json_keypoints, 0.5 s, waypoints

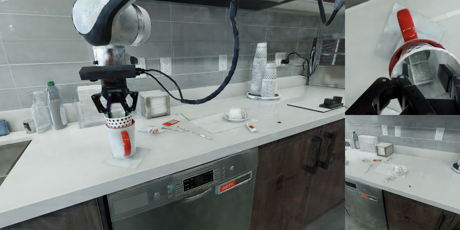R 604 350 121, 0 0 -100, 30 95 0, 47. Camera 41 398 310, 88 -36 -31, -39 -92 -4
{"arm": {"points": [603.9, 350.8, 240.9, 593.6, 318.5, 121.0, 613.9, 382.3, 120.8]}}

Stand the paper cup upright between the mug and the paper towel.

{"arm": {"points": [599.7, 327.1, 368.5, 588.6, 293.9, 248.8, 609.2, 358.7, 248.3]}}
